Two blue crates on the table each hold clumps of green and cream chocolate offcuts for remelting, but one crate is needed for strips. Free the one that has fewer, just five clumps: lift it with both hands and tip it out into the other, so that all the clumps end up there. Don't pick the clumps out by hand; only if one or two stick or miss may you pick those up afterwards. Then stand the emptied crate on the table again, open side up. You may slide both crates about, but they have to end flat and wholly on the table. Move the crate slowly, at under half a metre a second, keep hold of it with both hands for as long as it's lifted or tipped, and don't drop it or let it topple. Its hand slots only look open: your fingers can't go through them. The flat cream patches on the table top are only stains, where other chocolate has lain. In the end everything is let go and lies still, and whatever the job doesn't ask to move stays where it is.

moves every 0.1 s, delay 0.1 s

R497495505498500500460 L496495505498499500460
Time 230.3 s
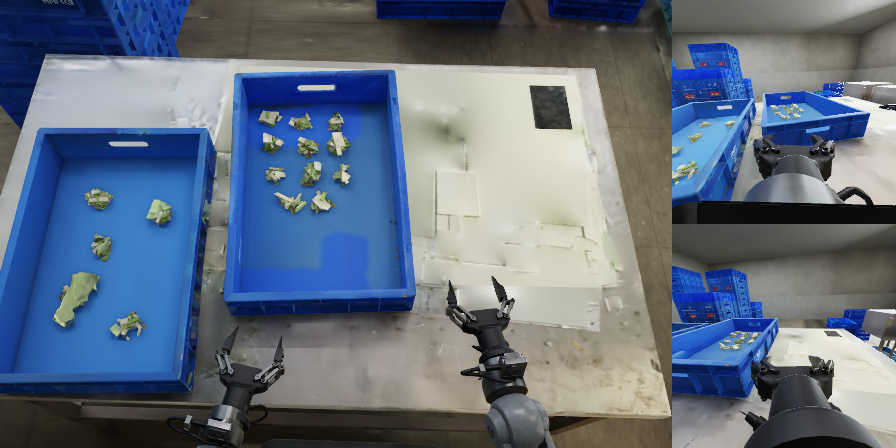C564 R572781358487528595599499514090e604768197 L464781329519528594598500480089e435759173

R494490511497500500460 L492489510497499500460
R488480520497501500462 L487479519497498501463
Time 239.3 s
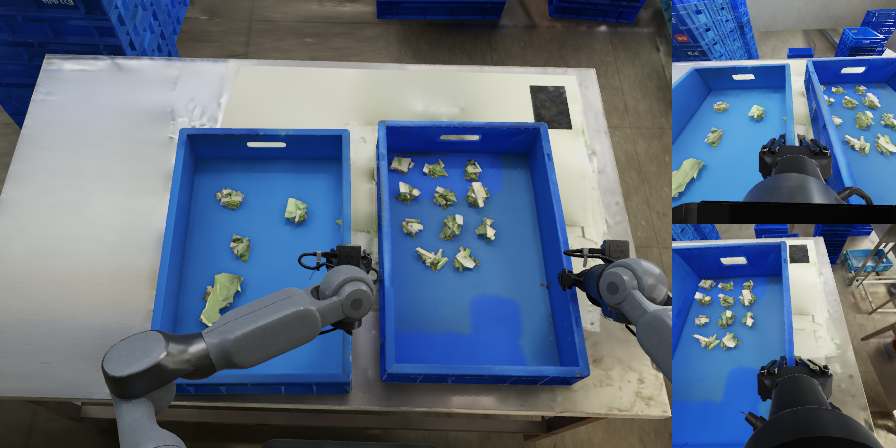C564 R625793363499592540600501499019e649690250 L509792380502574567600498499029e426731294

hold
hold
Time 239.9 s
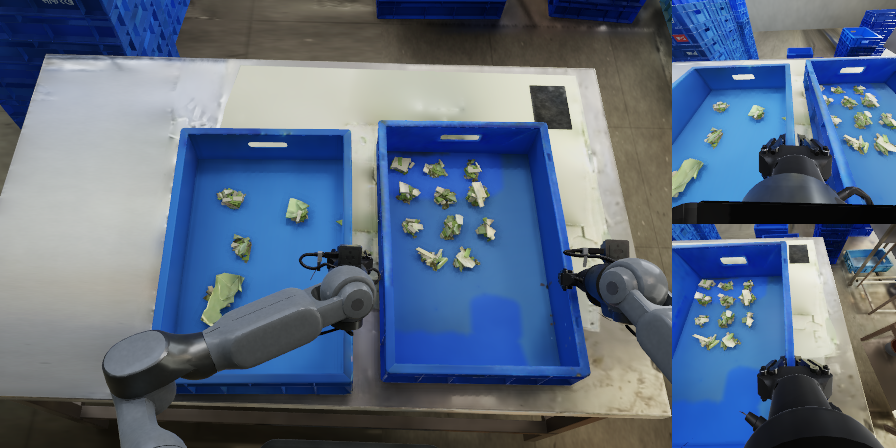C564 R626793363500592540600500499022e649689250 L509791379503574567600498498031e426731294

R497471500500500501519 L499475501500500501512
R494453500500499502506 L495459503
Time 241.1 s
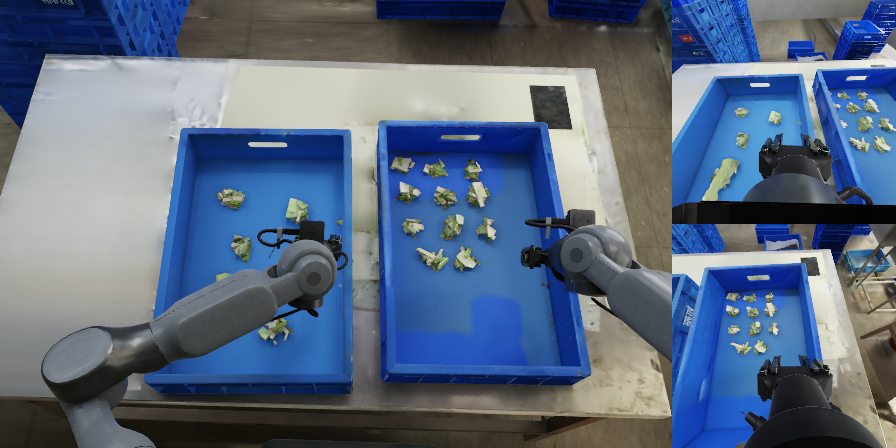C564 R603774366501593537600500497045e637663264 L492773378504579561600497497045e410715292

R455502501498498501500e477487524 L463501501498499501500
R457502500497498500500 L464501501497499501500
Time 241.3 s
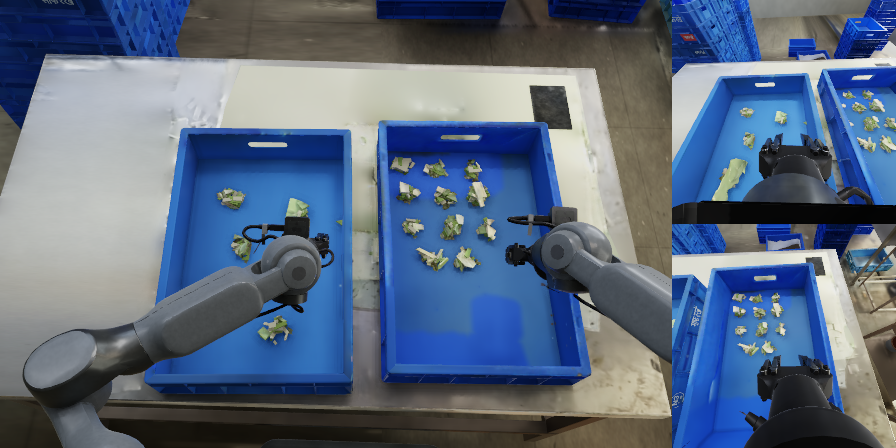C564 R595774366501593537600500497045e633661268 L485773378504580560600498497045e406712289

R457501502498498501500 L465500501497499501500e482484488
R457501503498498501500 L464498503498498501500e482482489
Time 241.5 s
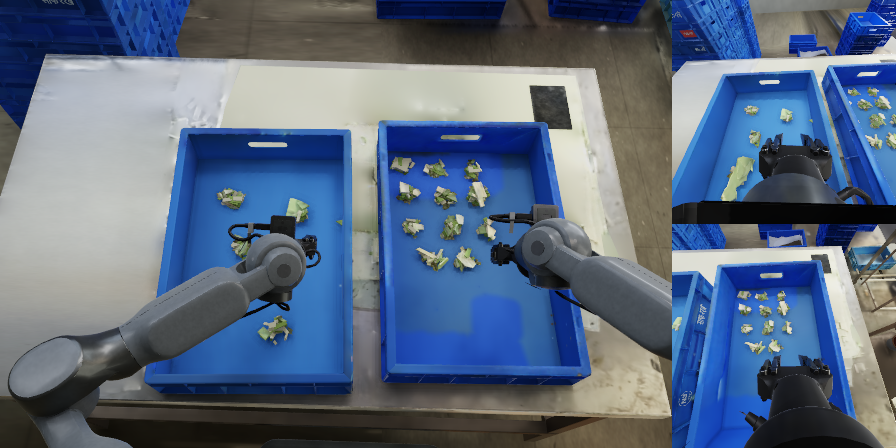C564 R586774367501594535600500497045e627659273 L479773377504582557600497496045e401710286

R457502502 L462499503498498502500
R456502502498498501500e484507520 L463500502497498501500
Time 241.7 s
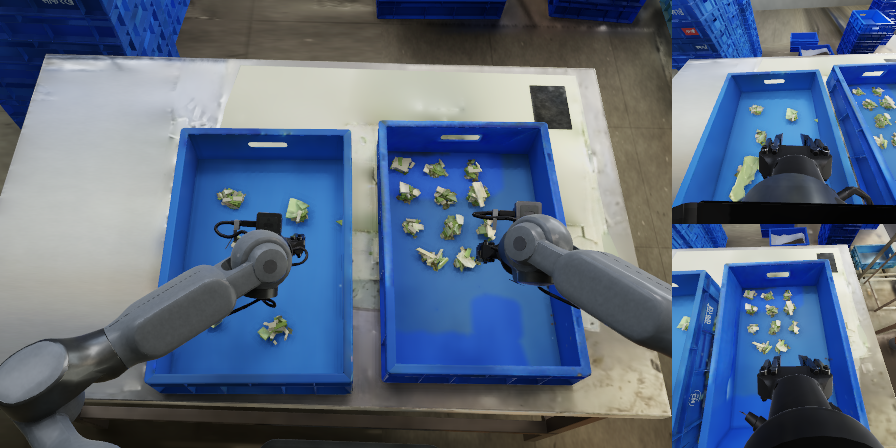C564 R581774367501594534600500497045e625658276 L474773377504582557600498497045e399707284

R457502501498498501500e487512520 L462501502497498501500
R456503501498499502500 L462500503497498501500
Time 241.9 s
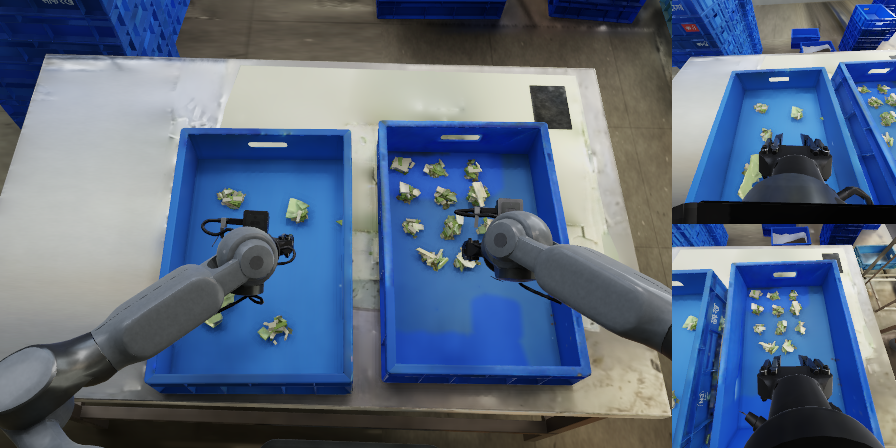C564 R573774368502594533600499498045e621660281 L466773377504584554600498497045e396706281

R456503501498499502500 L463500502497498501500e487482488
R456503502498499502500 L462500502498498501500e487480488
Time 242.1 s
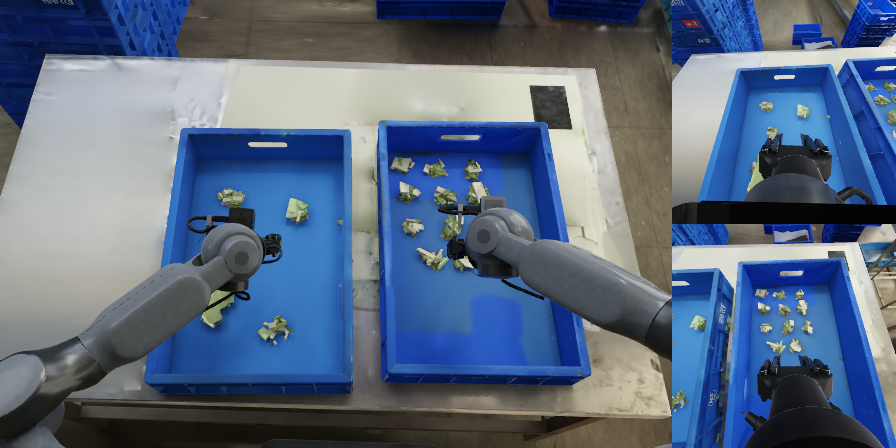C564 R567775369501595532600499497045e618660284 L462774376504585552600497497045e394704279

R456503502498499502500e486520520 L460500503498498502500
R457503501497498501500e488526520 L461502502497498502500
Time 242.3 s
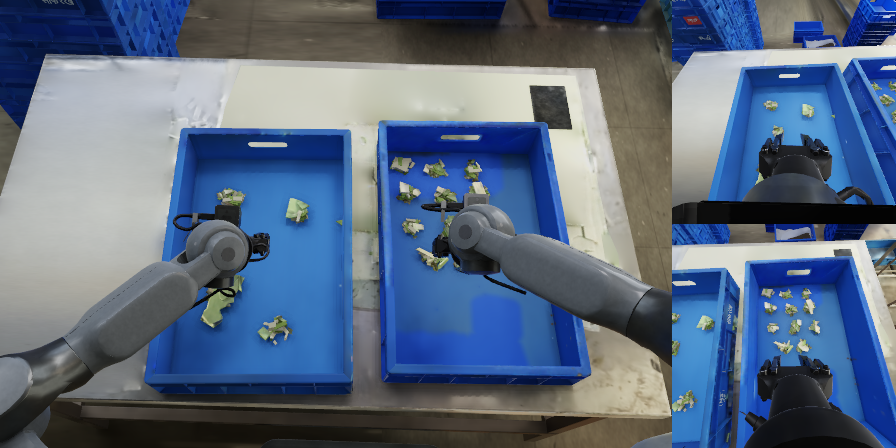C564 R560775370502595531600499497045e614662287 L456774376504586551600497497045e391701277

R455506500497498502500 L462501502497498501500
R455505500497499502500 L461502502497498501500e493471492
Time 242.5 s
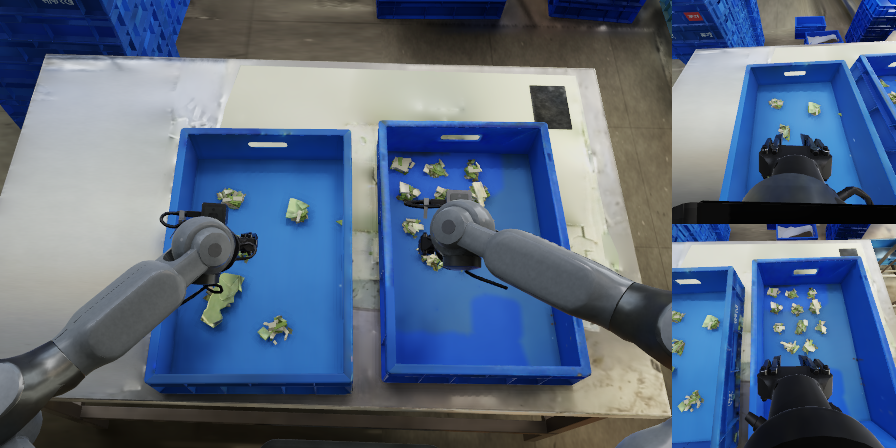C564 R552776370501596530600499498045e610667292 L449774376504588548600497497045e389698275

R456504500497499502500e482525518 L460502502497498502500e495461495
R455504500498499502500e484530518 L459501502497498502500
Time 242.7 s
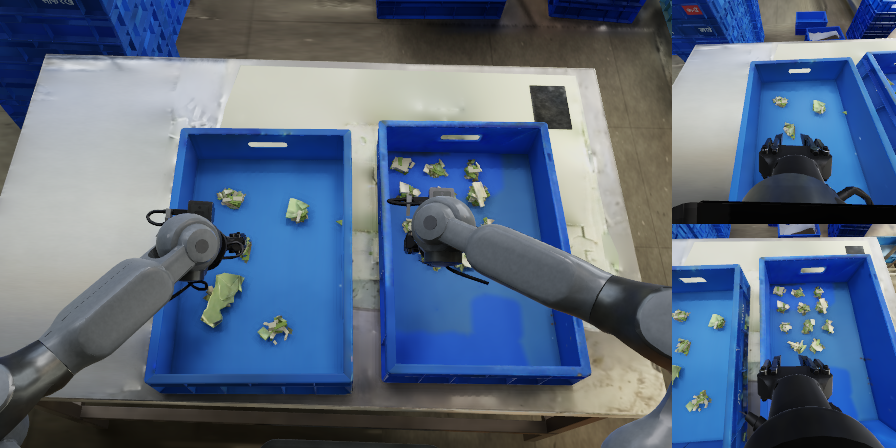C564 R547776371502596529600499497045e607669294 L445775376504588547600497497045e388694274

R455506499498499502500 L459501502496498502500
R454506499497499503500 L459502502496498502500e503463498
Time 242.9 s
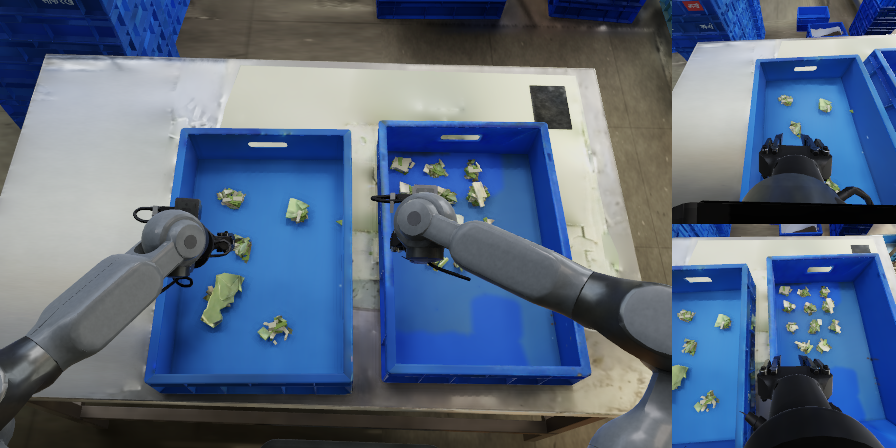C564 R538777372502596528600499497045e603676298 L437776375504590543600497497045e389685273

R456504500497499502500e476527515 L459501502497498502500
R455505500497499502500 L458501501497498502500
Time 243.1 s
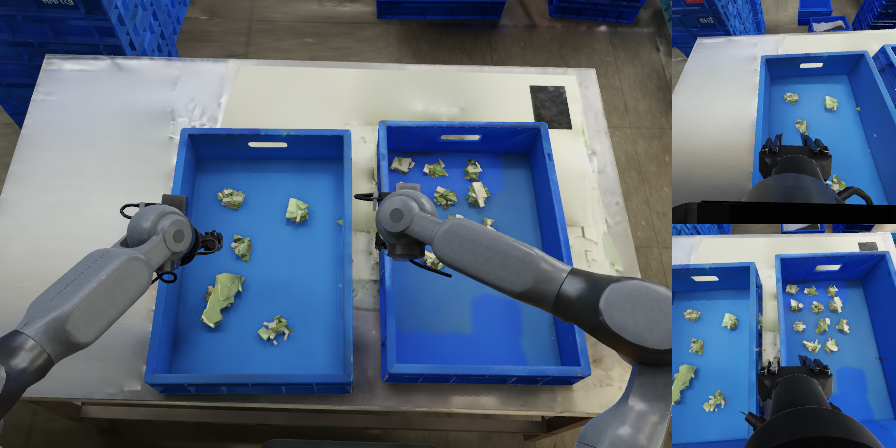C564 R531777373502596526600499497045e598680301 L431776375504591541600497497045e389678273

R456505498497498503500 L461501501497498502500e509471502
R463504498498498502500e479525509 L466500503498498502500
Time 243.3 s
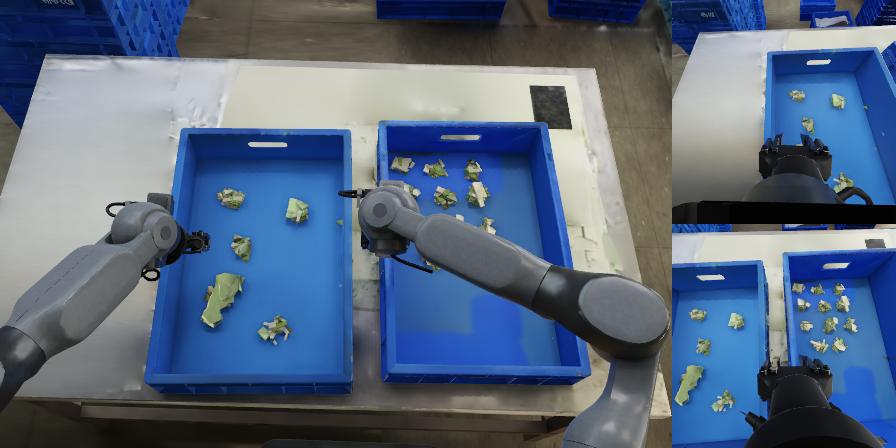C564 R526778373502597525600499497045e595683303 L427777375504592539600497497045e390674273

R470503498e483526507 L471500503
R477504495498499503500 L480500502e508485503
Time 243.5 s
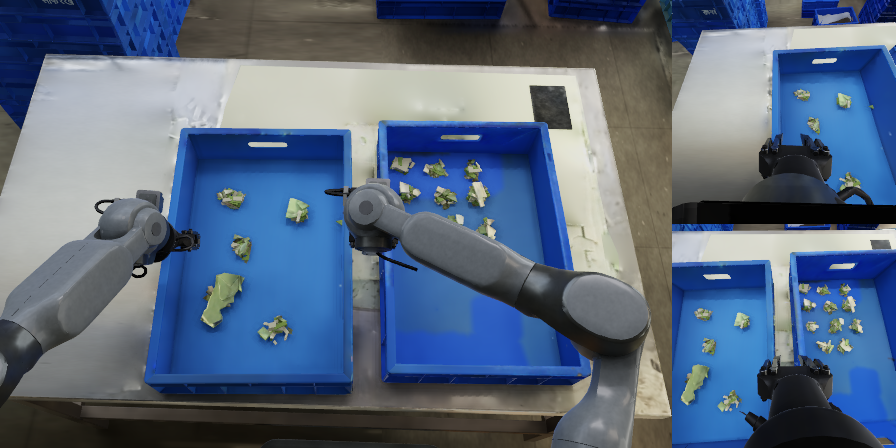C564 R520778374502597525600499498045e590688305 L421777375503593537600498498045e392670274

R481502496498499502500 L485499501499499501500e510483505
R483501498 L483498501
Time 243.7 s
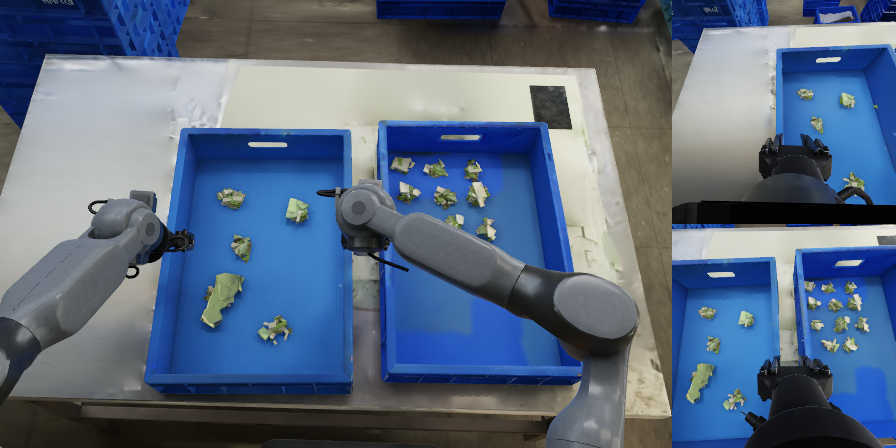C564 R518779373501597524600499498045e589690305 L420777375503593537600497498045e393668274

R481501498e490516503 L481499502
R484501497e492519502 L485500502499499501500e508489504
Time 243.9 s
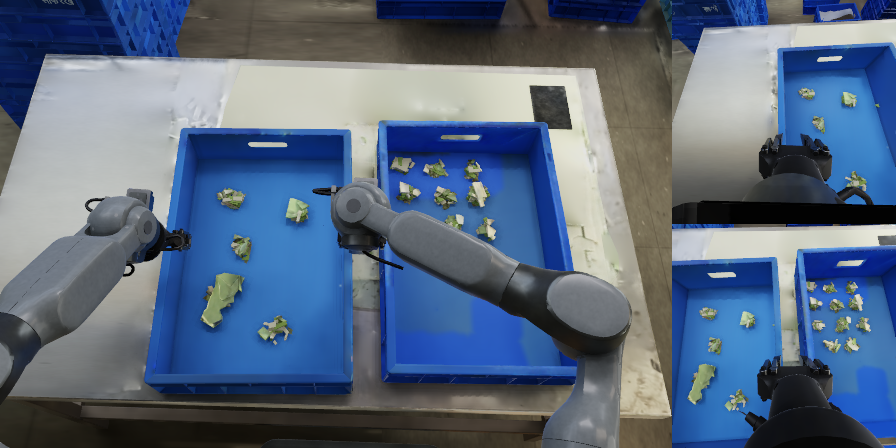C564 R516778374502597524600499498045e587691306 L418777375503593536600498498045e394666275

R483503496498499503500 L487499502e512485506
R485502496498499502500 L485498503
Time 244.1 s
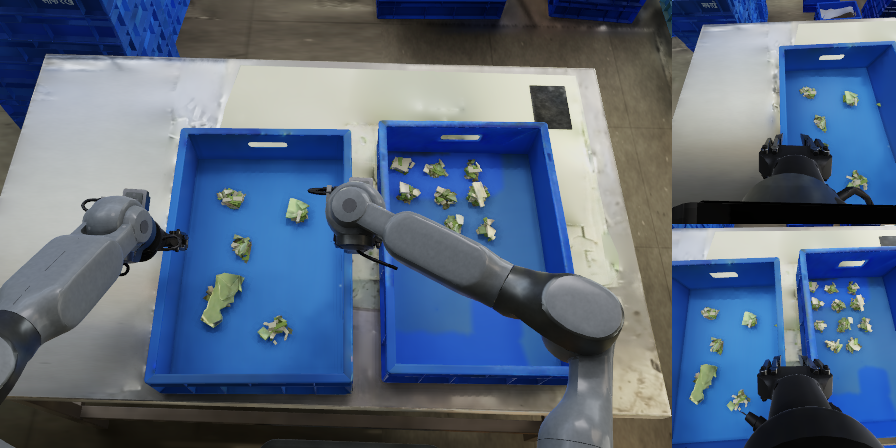C564 R514779374501597523600499498045e585694306 L417777375503594535600497497045e396664276

R486501497 L484499501
R486501497 L487499501500499501500e510489505
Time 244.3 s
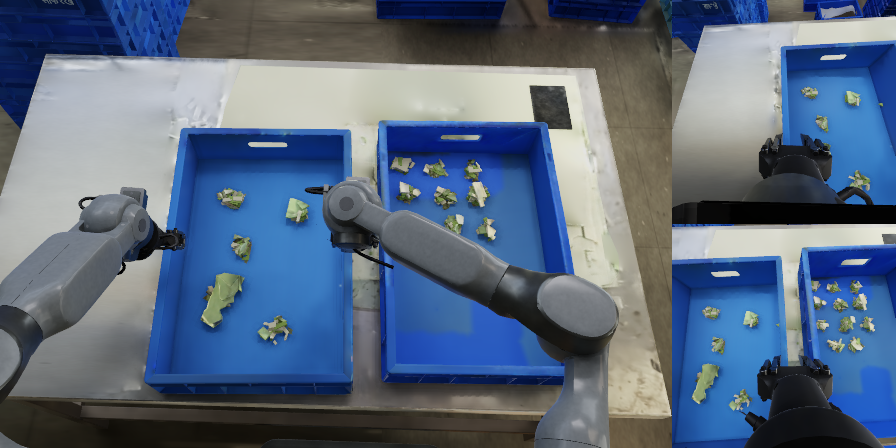C564 R513779374501597523600499498045e584694306 L415778375503594535600498497045e397662277

R489500497e496508501 L490499502e510489505
R492500496e498507500 L490497503
